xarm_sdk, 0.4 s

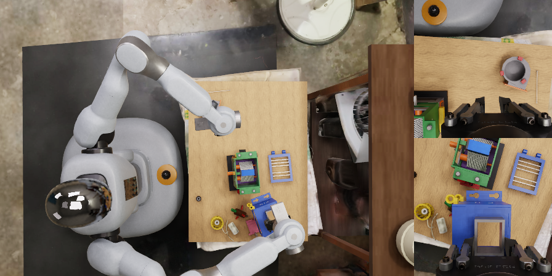R 601 -189 304, 0 -1 -100, 97 23 0, 44. L 433 190 252, 0 1 -100, 2 100 1, 23. Camera 343 132 1992, 2 1 -100, 99 -12 2
right.set_servo_cartesian([600.9, -189.1, 304.3, -179.8, 0.4, 103.1])
right.set_gripper_position(367)
left.set_servo_cartesian([433.4, 189.8, 252.2, 179.7, -0.3, 178.6])
left.set_gripper_position(190)

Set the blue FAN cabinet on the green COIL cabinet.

right.set_servo_cartesian([560.1, -119.9, 352.3, -180.3, 0.4, 95.4])
right.set_gripper_position(0)
left.set_servo_cartesian([433.5, 189.5, 252.2, 179.7, -0.3, 178.6])
left.set_gripper_position(196)
